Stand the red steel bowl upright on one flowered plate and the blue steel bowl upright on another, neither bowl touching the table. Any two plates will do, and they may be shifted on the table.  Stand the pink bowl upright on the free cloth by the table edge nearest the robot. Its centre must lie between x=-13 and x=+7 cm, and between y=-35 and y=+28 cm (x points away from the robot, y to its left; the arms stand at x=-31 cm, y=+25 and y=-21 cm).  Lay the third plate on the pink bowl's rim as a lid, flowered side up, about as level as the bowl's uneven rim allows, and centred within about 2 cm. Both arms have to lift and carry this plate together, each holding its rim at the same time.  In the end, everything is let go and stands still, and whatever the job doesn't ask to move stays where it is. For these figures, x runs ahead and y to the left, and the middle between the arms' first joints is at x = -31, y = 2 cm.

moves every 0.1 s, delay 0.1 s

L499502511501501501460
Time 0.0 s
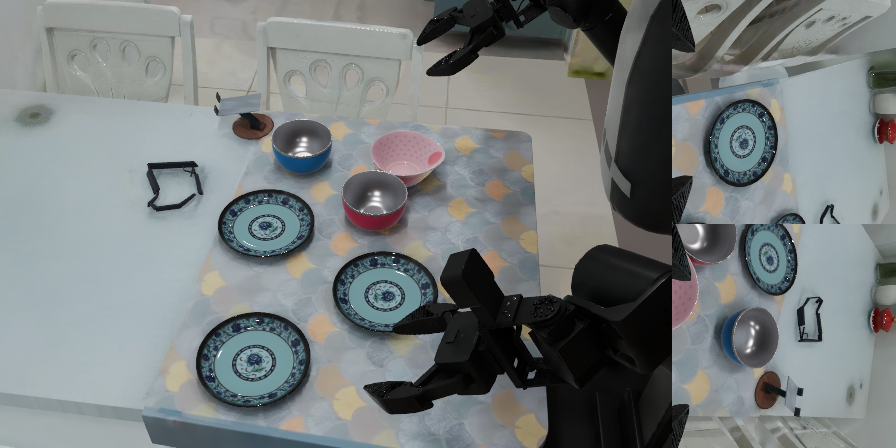C545 R534697549419558495491496599093e650689517 L507698382425557533541501591092e626690373

L498505522501502502460
L499508533502503502460
L499509537502503502463
L499508537502504502478e511498506
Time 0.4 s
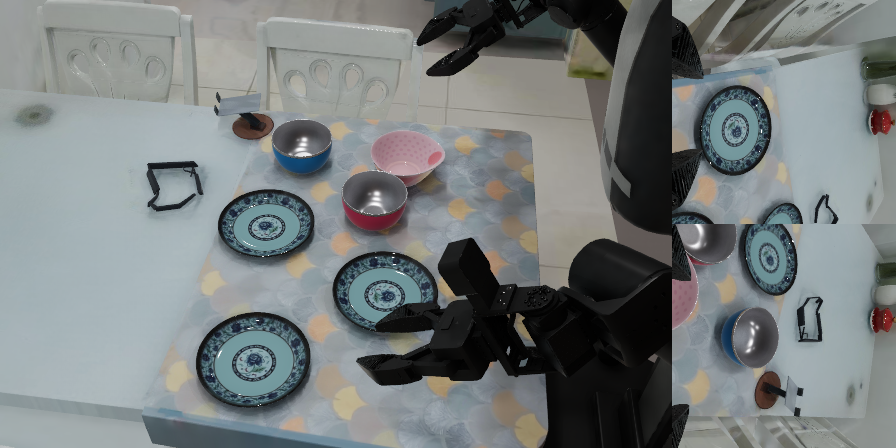C545 R534697549419558495491496599093e650689517 L505699392424553536544501590047e628690377

L499509537503504502487e511497501
L499510535502504502495
L500511537502504502500
L500510538503504502500
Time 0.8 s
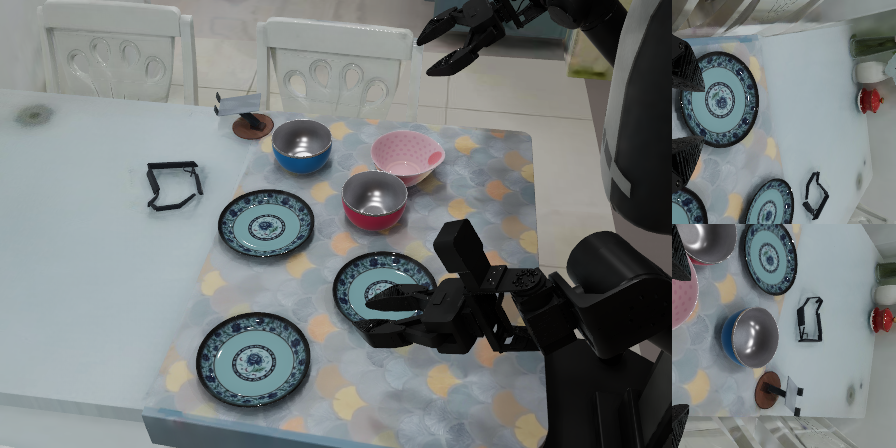C545 R534697549419558495491496599093e650689517 L504702405423550541548501588035e631689378

L500511539503505502500e504497493
L499510537503505501500e500497486
L500512535501505500500
L499510537501505501500
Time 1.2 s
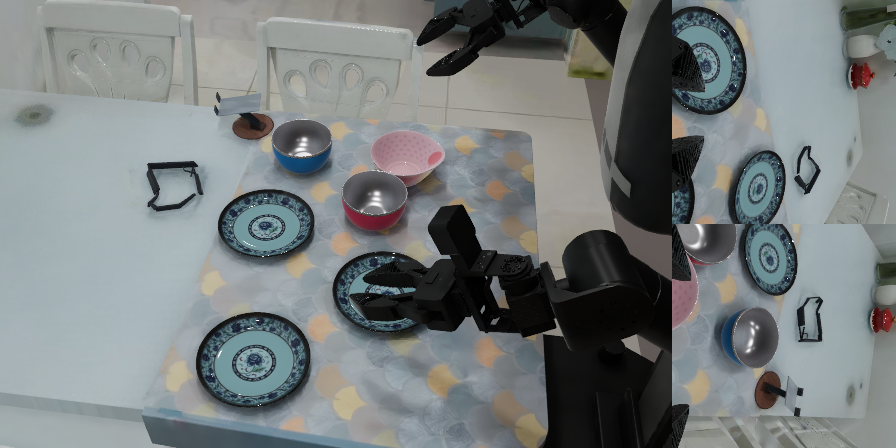C545 R534697549419558495491496599093e650689517 L504706421425546548553498585034e632689378

L498508539502505501500
L498509538501505500500e485502489
L497508538501505499500e480503486
L498508536500505499500
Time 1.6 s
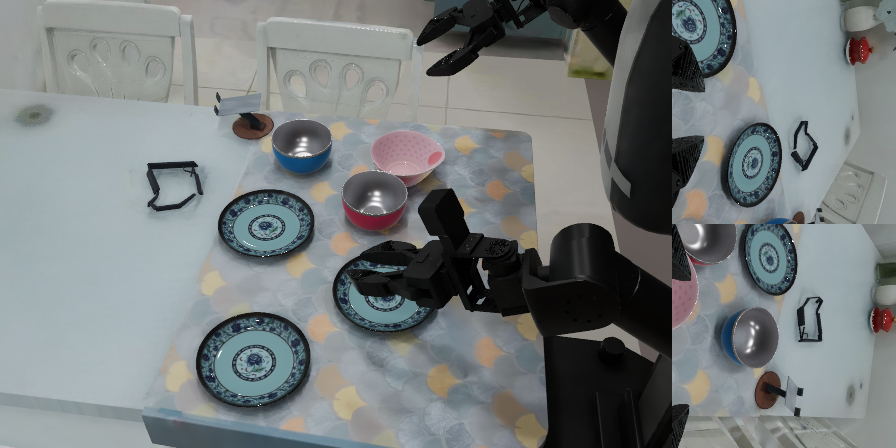C545 R534697549419558495491496599093e650689517 L503709434427544553557497582034e628690378

L498508537500505499500
L499509538499505498500e475505500
L498508537499505497500e472505500
L498508537498505497500
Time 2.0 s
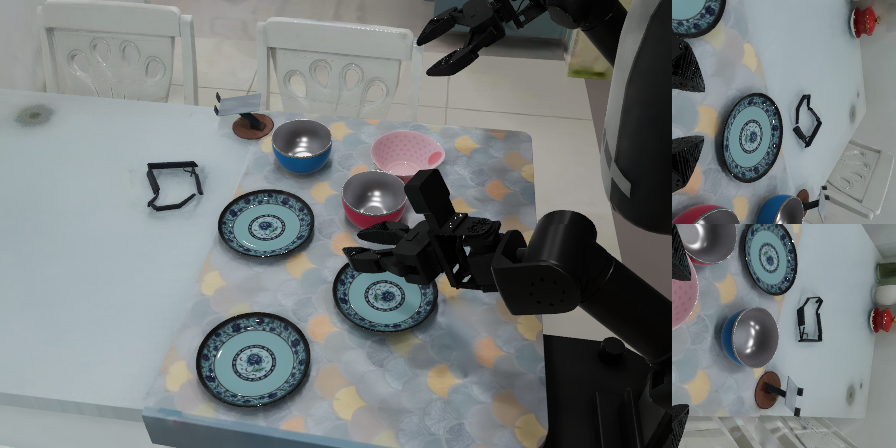C545 R534697549419558495491496599093e650689517 L502712448432546557562495578034e620692378

L497508537498505497500
L498507538498505497500
L497507537498505496500e467502511
L497507539498505496500e465501512
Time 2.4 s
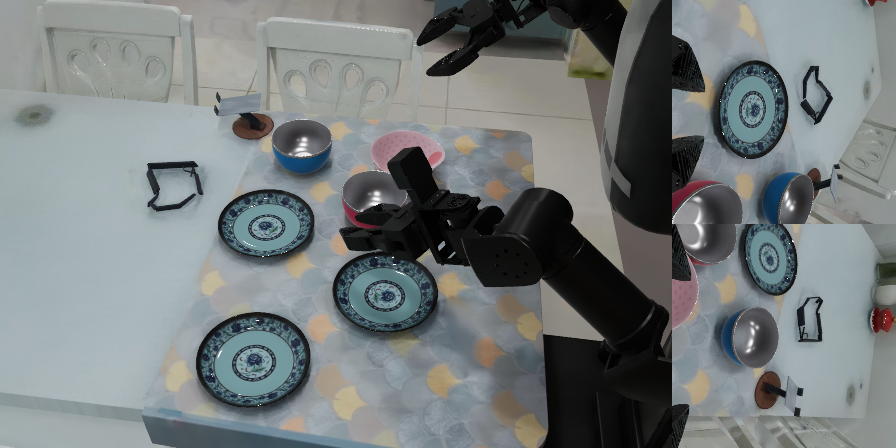C545 R534697549419558495491496599093e650689517 L502716463438551560567494574034e609694382

L496506536497505497500
L497507537497504496500
L498507538497504495500
L498507538497504496500e468495520
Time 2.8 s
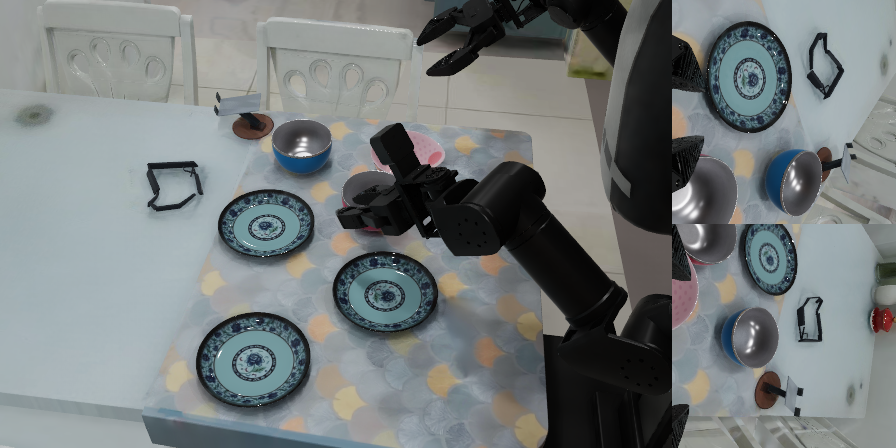C545 R534697549419558495491496599093e650689517 L501719477445557561571493570034e597694389

L497508534497504497500e470494515
L497510528496504497500
L498509523497503497500
L499506520498502498500
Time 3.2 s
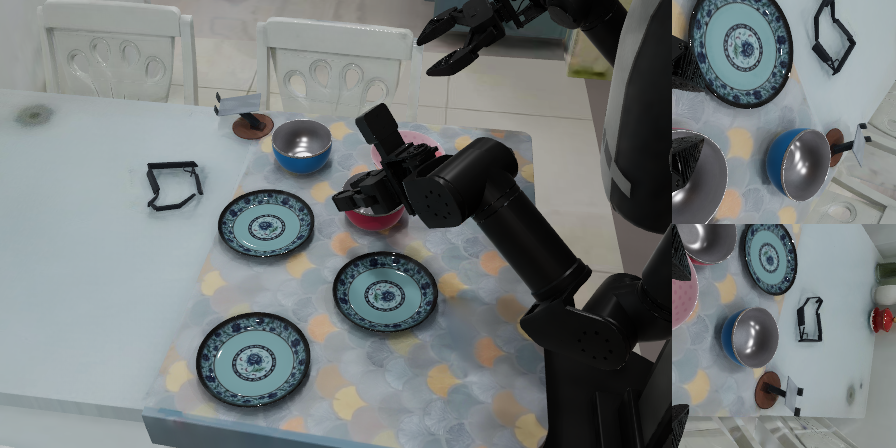C545 R534697549419558495491496599093e650689517 L500723489451562561574492567034e587692396

L499505515e484495503
L500507510499501499500e485496495
L498509503
L498510500
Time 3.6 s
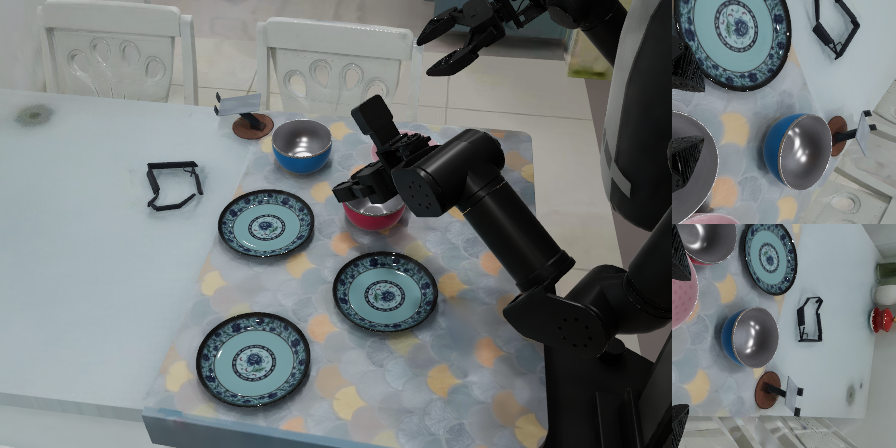C545 R534697549419558495491496599093e650689517 L500725495454564561575491566034e582690398

L500508501
L500507501e490497491
L500507501e488496490
L497508499498501500500
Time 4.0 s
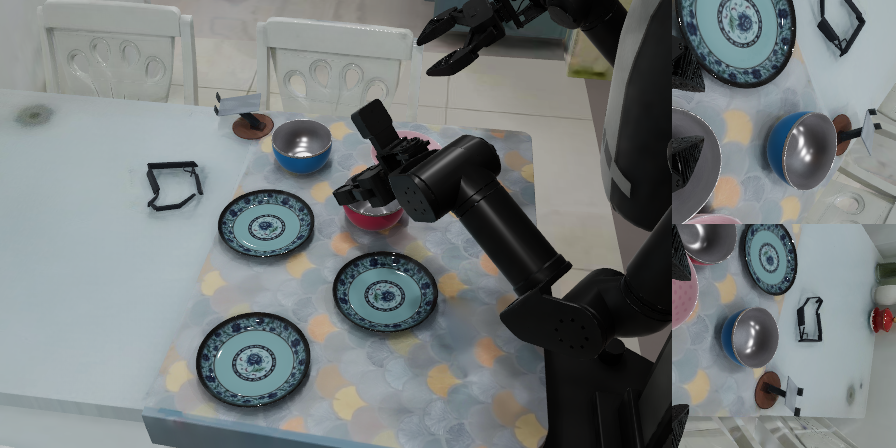C545 R534697549419558495491496599093e650689517 L500727496454564562575490566034e581690396

L499506500
L500502500
hold
hold
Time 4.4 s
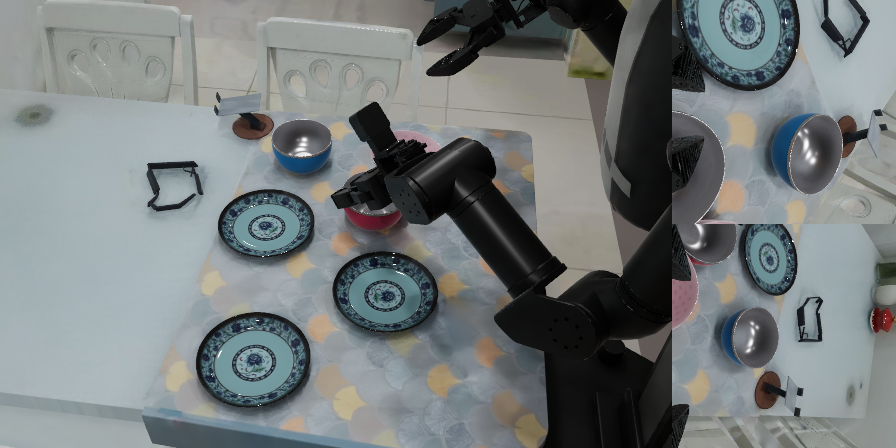C545 R534697549419558495491496599093e650689517 L500729496455565561575491565034e579689395

hold
L500512500
L501523501
L503532500499500500492
L505533500499500499492
L504521499499500499493e495498492
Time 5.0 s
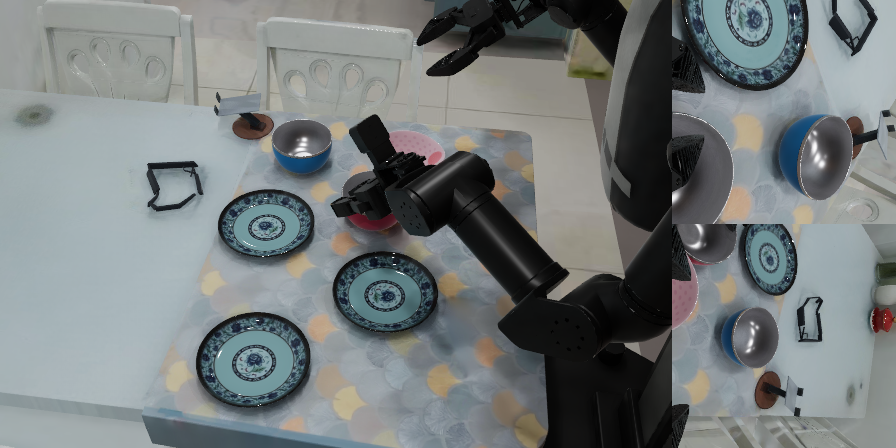C545 R534697549419558495491496599093e650689517 L500737497454564561575491565031e580690394

L502509499499500499471e493497492
L498501498499500501473
L498500500500500501482
L500501499500500500495
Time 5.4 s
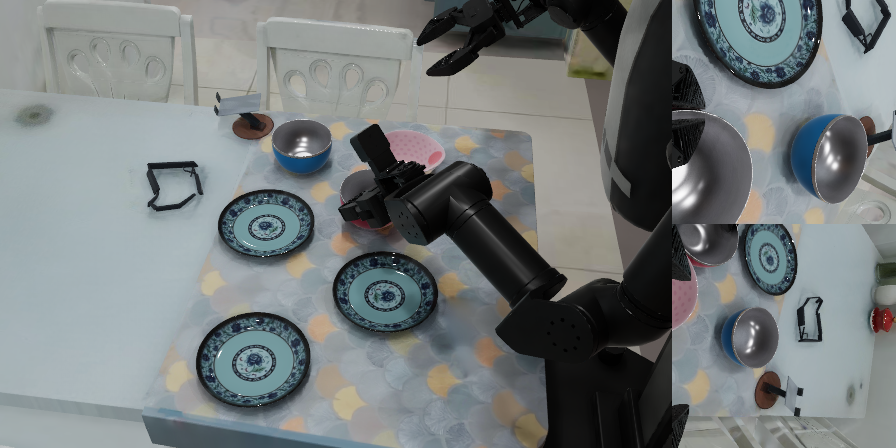C545 R534697549419558495491496599093e650689517 L501740497455565561575491565006e578689392

L500501499500500500495
L500501499500500500495
L499496498
L498490497
L496482495
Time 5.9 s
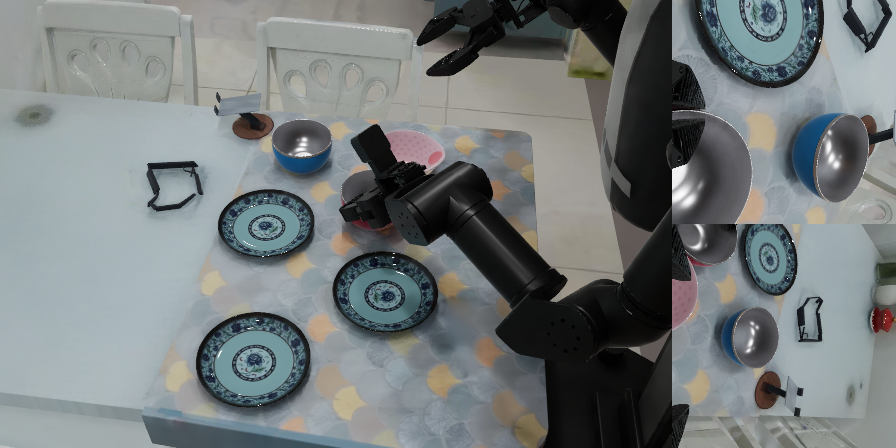C545 R534697549419558495491496599093e650689517 L501740497455565561576491565006e578689392

L493475494
L493476495e487494492
L494480496e487494492
L495489497
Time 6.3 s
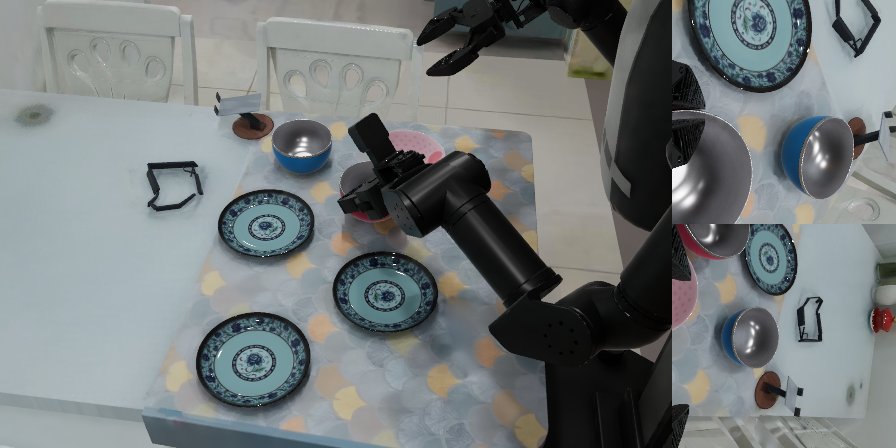C545 R534697549419558495491496599093e650689517 L500733495455565561575490565006e576688390

L498495500
L499498500
L499498500
L499498500
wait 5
